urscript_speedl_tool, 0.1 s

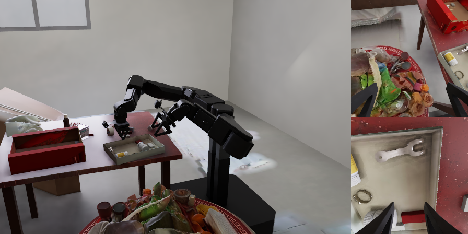R -304 707 1614, 0 100 1, -44 -1 90, 43. L -94 547 1322, -78 61 -15, -19 0 98, 99. Base. Camera 803, 0 34 94, 100 0 0

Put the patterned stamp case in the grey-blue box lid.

speedl(in_tool([-0.043, 0.119, 0.010, 0.01, 0.06, 0.09]), a=5) # right
rq_move(140) # right
speedl(in_tool([0.000, 0.000, 0.000, 0.00, 0.00, 0.00]), a=5) # left
rq_move(2) # left
set_base([0.000, 0.000, 0.00])
